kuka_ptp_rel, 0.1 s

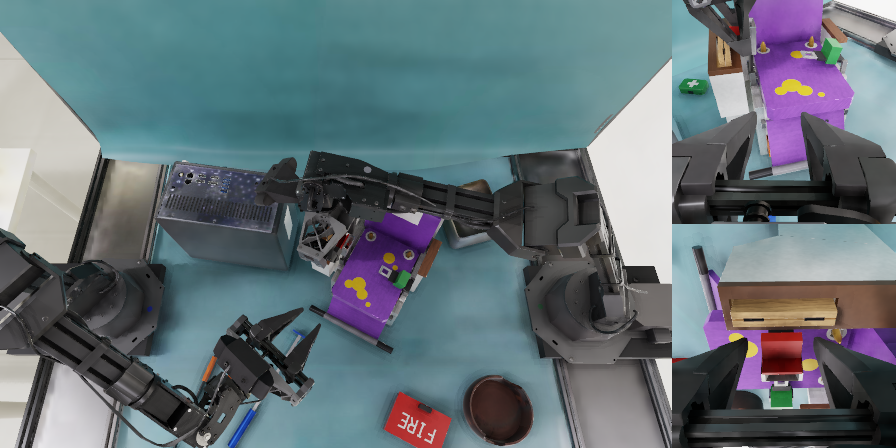R joints -11 35 -41 3 106 16, 83 9 194, -6 -16 -99, 88 -47 2, 50. L joints -38 12 31 -97 -79 49, -56 65 191, 74 -64 -22, -66 -75 0, 34. Camera -189 14 860, 42 1 -91, 1 -100 0

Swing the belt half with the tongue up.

R: PTP_REL {A1 0.38, A2 -3.29, A3 3.99, A4 -0.83, A5 -3.73, A6 0.26}
R: GRIP(50.3)
L: GRIP(35.0)
